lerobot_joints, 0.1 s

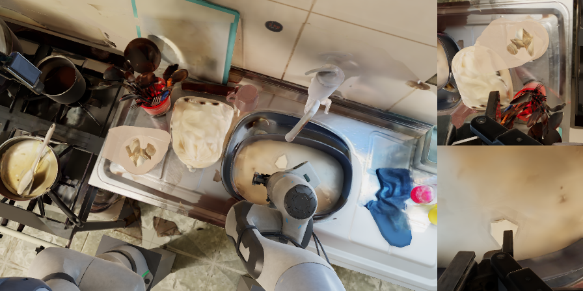R joints 4 -9 20 -167 22 174 -1, 382 -105 254, 25 11 -96, -9 99 8, 63. L joints 0 -18 28 -95 -2 68 26, 332 434 694, -10 -23 -97, 0 97 -24, 88. Camera 186 -1 1368, 22 7 -97, 30 -95 0
{"right_j1.pos": 4.4, "right_j2.pos": -8.9, "right_j3.pos": 20.0, "right_j4.pos": -166.9, "right_j5.pos": 21.9, "right_j6.pos": 174.1, "right_j7.pos": -1.5, "right_grip.pos": 72, "left_j1.pos": 0.4, "left_j2.pos": -18.3, "left_j3.pos": 28.1, "left_j4.pos": -94.7, "left_j5.pos": -1.7, "left_j6.pos": 67.9, "left_j7.pos": 26.4, "left_grip.pos": 100}

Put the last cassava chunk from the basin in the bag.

{"right_j1.pos": -3.0, "right_j2.pos": 1.6, "right_j3.pos": 19.5, "right_j4.pos": -162.9, "right_j5.pos": 5.9, "right_j6.pos": 181.8, "right_j7.pos": 7.5, "right_grip.pos": 72, "left_j1.pos": 0.4, "left_j2.pos": -18.3, "left_j3.pos": 28.1, "left_j4.pos": -94.7, "left_j5.pos": -1.7, "left_j6.pos": 67.9, "left_j7.pos": 26.4, "left_grip.pos": 100}
